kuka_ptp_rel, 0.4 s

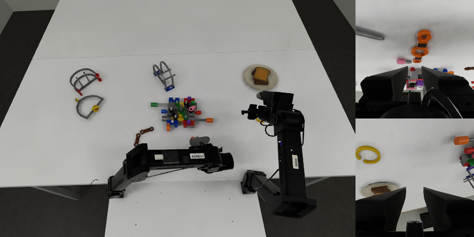R joints -11 60 66 -57 -15 0, 271 -307 160, 64 17 -75, 1 98 22, 29. L joints -81 120 98 -72 -43 -92, 161 -72 48, 68 12 -72, -15 99 3, 25. Camera -170 9 908, 49 0 -87, -3 -100 -2

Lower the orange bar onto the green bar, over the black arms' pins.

R: GRIP(28.9)
L: PTP_REL {A1 -4.09, A2 -1.91, A3 -6.08, A4 3.34, A5 -2.73, A6 -2.12}
